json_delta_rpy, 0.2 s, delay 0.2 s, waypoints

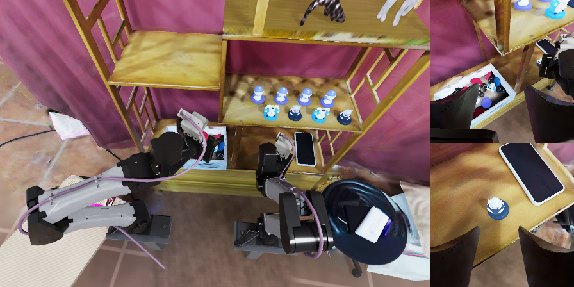R 294 -277 57, 77 -47 -43, -51 -86 3, 60. L 220 5 295, 85 -50 -17, -51 -86 -2, 72. Camera -196 -47 900, 54 3 -84, 8 -100 1

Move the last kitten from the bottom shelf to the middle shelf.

{"right": {"position": {"x": 12.3, "y": 2.9, "z": 7.3}, "rotation": {"roll": 0.6, "pitch": -1.2, "yaw": -2.0}, "grip": 0.68}, "left": {"position": {"x": 0.1, "y": -0.4, "z": 3.9}, "rotation": {"roll": -0.4, "pitch": -0.3, "yaw": 0.0}, "grip": 0.83}}
